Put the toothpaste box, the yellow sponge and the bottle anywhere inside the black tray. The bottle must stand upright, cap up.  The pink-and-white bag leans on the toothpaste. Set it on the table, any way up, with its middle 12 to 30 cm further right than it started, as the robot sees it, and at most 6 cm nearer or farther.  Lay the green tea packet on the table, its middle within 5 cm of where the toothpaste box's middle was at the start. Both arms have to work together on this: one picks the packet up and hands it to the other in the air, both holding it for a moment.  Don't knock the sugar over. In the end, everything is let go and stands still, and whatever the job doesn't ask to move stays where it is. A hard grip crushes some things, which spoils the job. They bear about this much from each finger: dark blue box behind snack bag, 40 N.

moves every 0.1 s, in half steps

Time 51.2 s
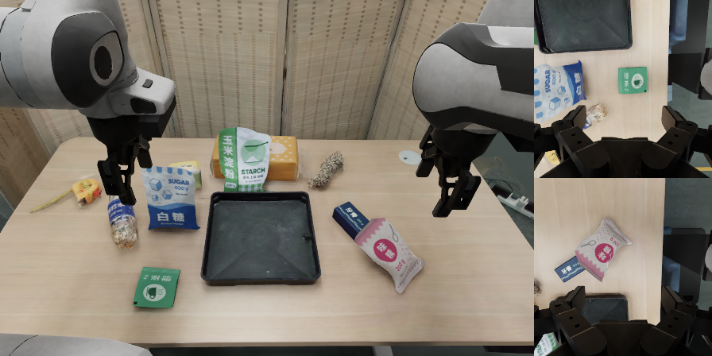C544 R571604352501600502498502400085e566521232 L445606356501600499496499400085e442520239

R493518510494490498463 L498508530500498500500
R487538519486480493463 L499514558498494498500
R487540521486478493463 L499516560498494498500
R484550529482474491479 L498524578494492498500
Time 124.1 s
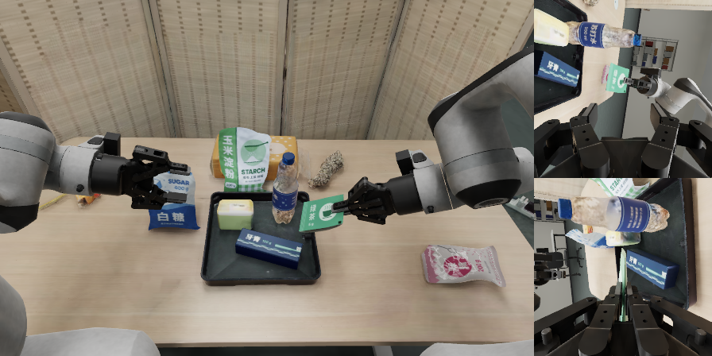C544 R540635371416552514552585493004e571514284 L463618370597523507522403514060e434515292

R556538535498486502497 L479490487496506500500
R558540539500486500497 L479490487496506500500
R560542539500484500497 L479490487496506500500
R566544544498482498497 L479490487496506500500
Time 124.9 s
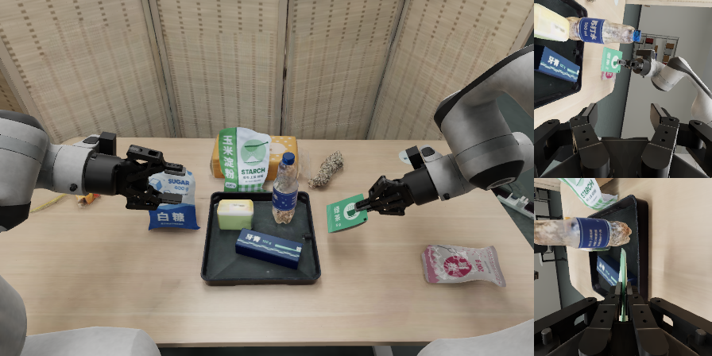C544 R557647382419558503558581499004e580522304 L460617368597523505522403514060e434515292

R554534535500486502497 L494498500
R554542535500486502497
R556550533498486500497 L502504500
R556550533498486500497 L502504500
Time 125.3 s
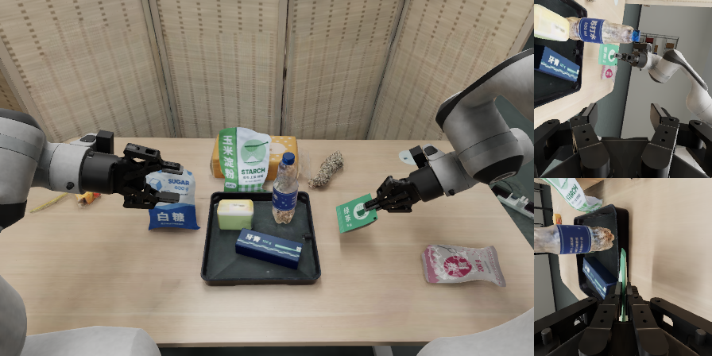C544 R565654388421561499561579501004e584528313 L460616368597523505522403515060e433515292

R546566529498488502497 L502504500
R537580520498490504497 L502504500
R524564509500492504497 L502504500
R518560503500494504529 L502504500
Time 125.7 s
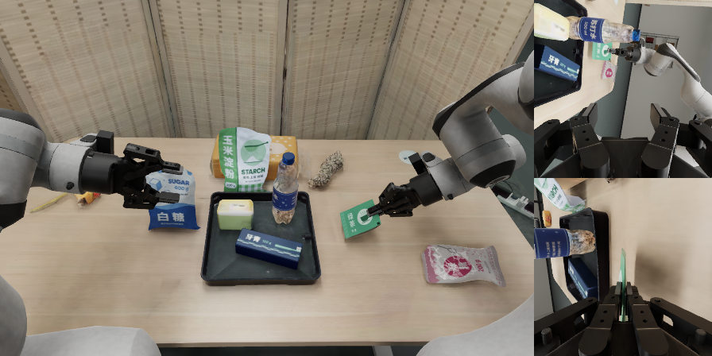C544 R569664391421561496561579503004e588535320 L460616368597523504522404515060e433515292

R518556501500496504529 L502504502
R524544501500496502529 L502504502
R528536502502498502516 L502504502
R538528502502498498500 L502504502
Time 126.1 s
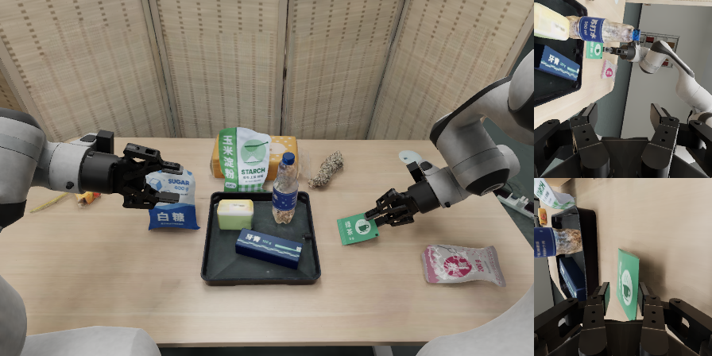C544 R571670392420560495560580503032e590540324 L460616368597523504522404515060e433515292

R546524503 L502504502
R560512503503498490500 L502506502
R570502504503498486500 L502506502
R572474504503498476500 L502506502
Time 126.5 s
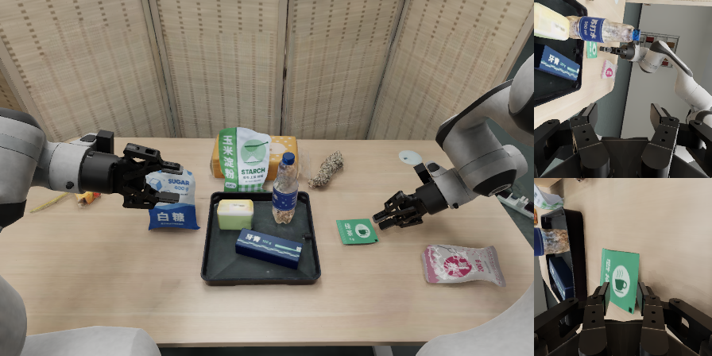C544 R579672392424565495564576504032e591540325 L460616368597523504522404515060e433515292

R566450502504498470500 L502504502
R546444499501500474500 L502504502
R524430493499500476528 L502504502
R509432486499500478528 L502504502
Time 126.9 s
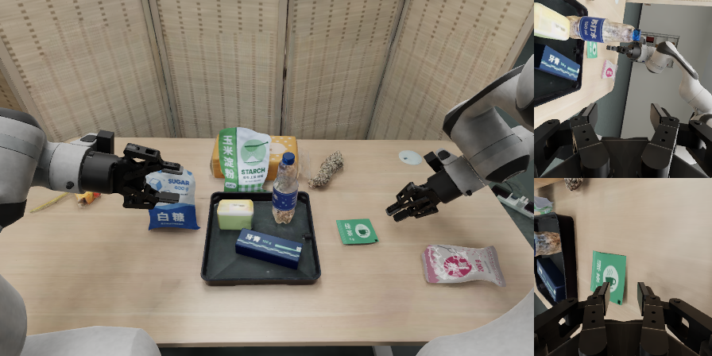C544 R586667395432573496573568506039e590537322 L460616368597523504522404515060e433515292

R503440478499502478528 L502504500
R501448474499502482515 L502504500
R502456472499502484500
R504468470497502488500
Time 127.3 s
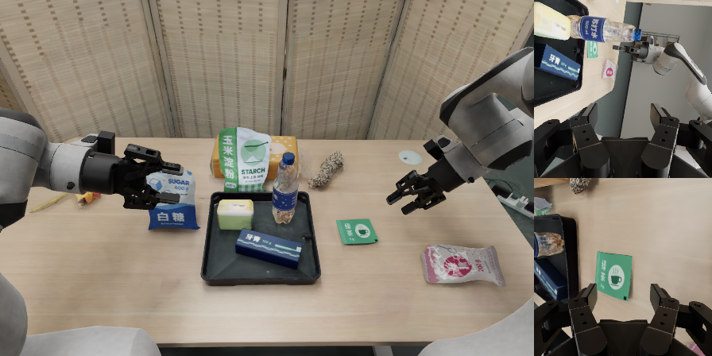C544 R586660396438579496578562507060e586532317 L460617368597523503522404515060e433515293

R504472472497502490500
R504474472497502490500
R503474474499502490500
R503472476499504490500
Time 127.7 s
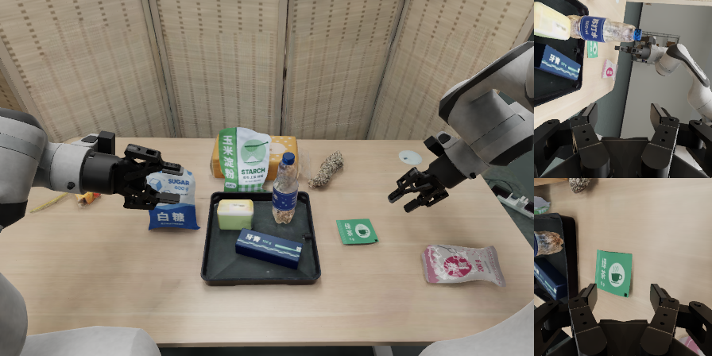C544 R587658396441581496580559507060e585530315 L460617368597523503522404515060e433515293

R503470476499504490500
R501474474498502492500
R501480474498502494500
R501486474
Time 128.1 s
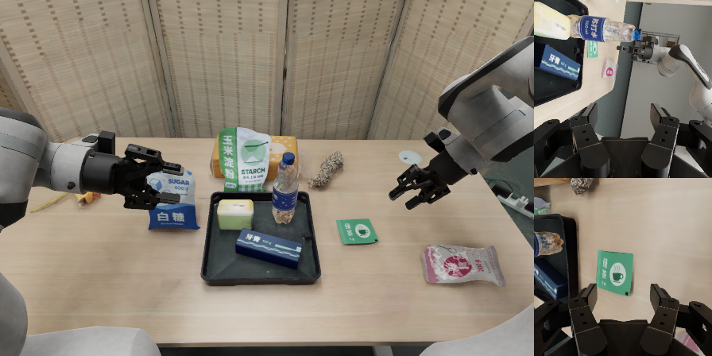C544 R587656396443582496582557508060e584528314 L460617368597523503522404515060e433515293

R501490474
R501490474
R501490476
R501490476
R501490476
R501488476
R501488476
R501488478
R501488478
R501488478
R501488478
R501488478
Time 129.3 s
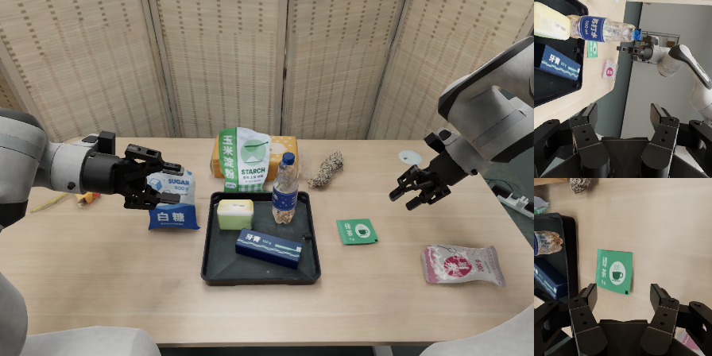C544 R587656395443582496582557507060e583528313 L460617368597523503522404515060e433515293

R501488480
R501490484
R501494490
R500500496
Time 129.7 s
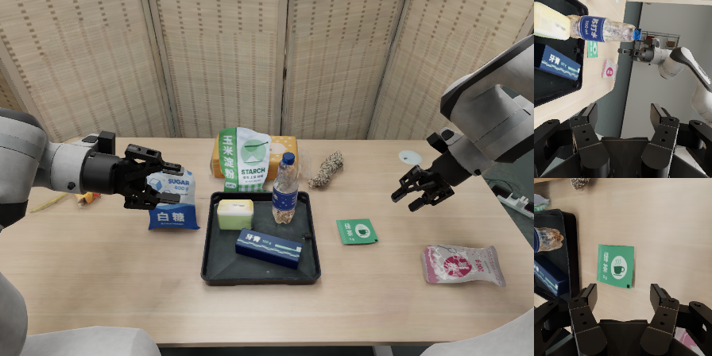C544 R587654392444583496583556506060e582526311 L460617368597523503522404515060e433515293

hold
R500506504
R500506504
R500504504
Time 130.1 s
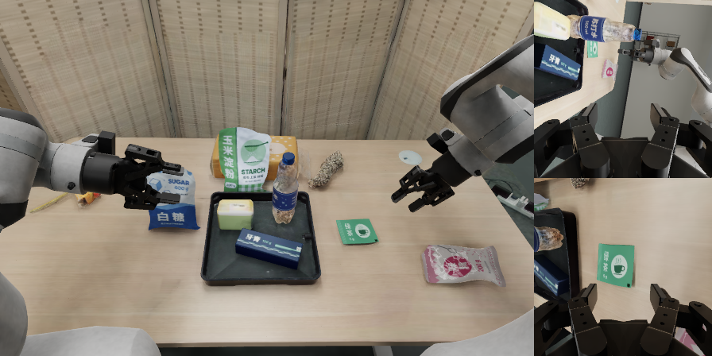C544 R587654392445583496583556506060e582526310 L460617368597523503522404515060e433515293

R502504504
R502504504
R502504504
R502504504
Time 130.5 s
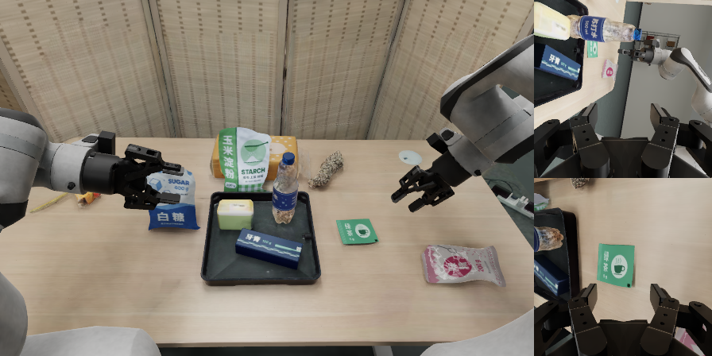C544 R587654392445583496583556506060e582526310 L460617368597523503522404515060e433515293

R502504504
R502504504
R502504504
R502504504
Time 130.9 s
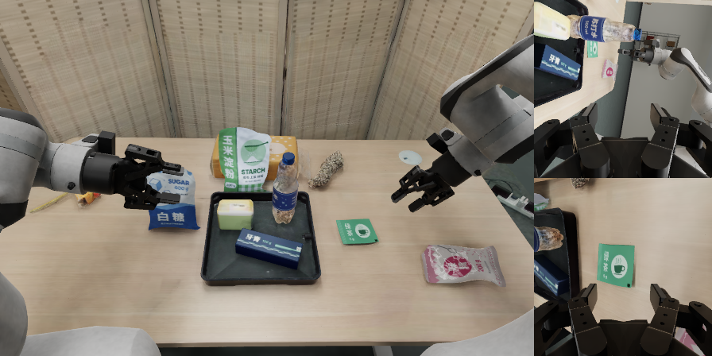C544 R587654392445583496583556506060e582526310 L460617368597523503522404515060e433515293

R502504504
R502504504
R502504504
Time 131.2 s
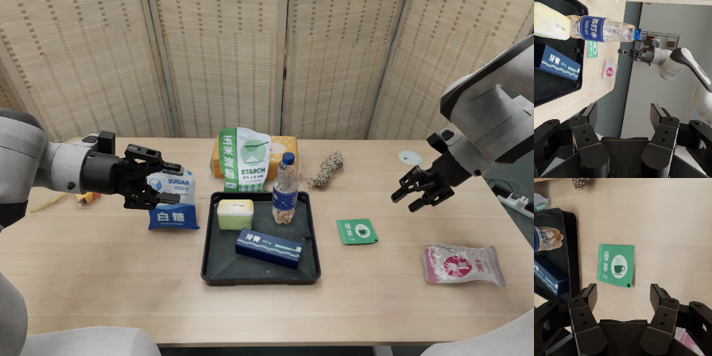C544 R587654392445583496583556506060e582526310 L460617368597523503522404515060e433515293

R502504504
done
